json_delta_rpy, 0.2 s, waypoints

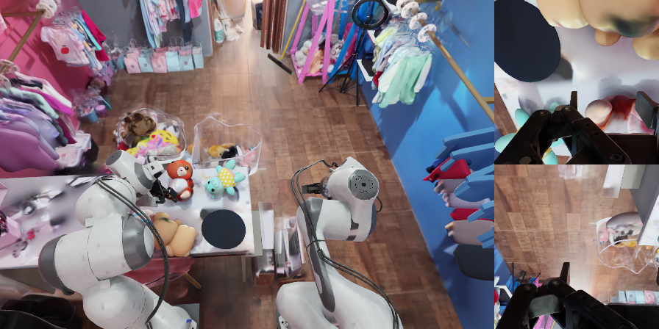R 345 -311 412, 48 0 -88, -1 100 0, 88. L 468 269 167, 1 -33 -94, 27 91 -32, 63. Camera -136 -31 1270, 57 -3 -82, -6 -100 0

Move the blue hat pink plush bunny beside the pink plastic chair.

{"left": {"position": {"x": -29.5, "y": 39.2, "z": 16.0}, "rotation": {"roll": -0.9, "pitch": 3.5, "yaw": 7.0}}}
